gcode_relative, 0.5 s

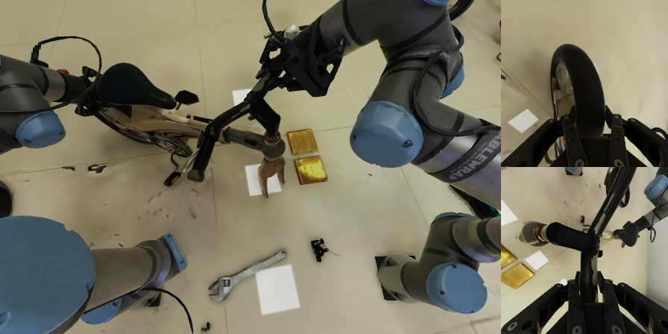R 474 31 442, 25 56 -79, 28 74 62, 36. L 583 539 265, 53 -13 -84, 76 -36 54, 57. Camera 104 81 814, 37 -2 -93, -2 -100 1

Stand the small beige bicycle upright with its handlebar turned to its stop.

T1 G91 G1 X-2.6 Y4.2 Z-0.9 A0.4 B0.1 C2.3 S0.0
T2 G91 G1 X0.0 Y0.0 Z0.0 A0.0 B0.0 C0.0 S16.8
